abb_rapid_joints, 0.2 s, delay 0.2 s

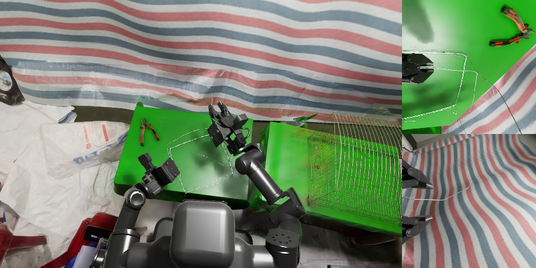R joints -30 -24 44 -84 -57 -6 -8, 653 -55 301, 89 44 8, 44 -83 -34, 45. L joints 13 23 -7 -115 84 35 42, 438 152 81, 68 -28 -68, 25 -77 58, 4. Camera 15 4 1340, 43 0 -90, 2 -100 1
T_ROB_R: MoveAbsJ [-29.9,-24.4,43.9,-83.9,-57.5,-6.0,-8.3], vmax, fine, tool0;
T_ROB_R: g_MoveTo 44.6;
T_ROB_L: MoveAbsJ [12.9,23.0,-7.4,-115.5,84.4,34.9,41.9], vmax, fine, tool0;
T_ROB_L: g_MoveTo 3.7;

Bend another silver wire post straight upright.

T_ROB_R: MoveAbsJ [-25.3,-27.4,41.9,-90.4,-56.7,-5.3,-9.4], vmax, fine, tool0;
T_ROB_R: g_MoveTo 45.2;
T_ROB_L: g_MoveTo 0.0;
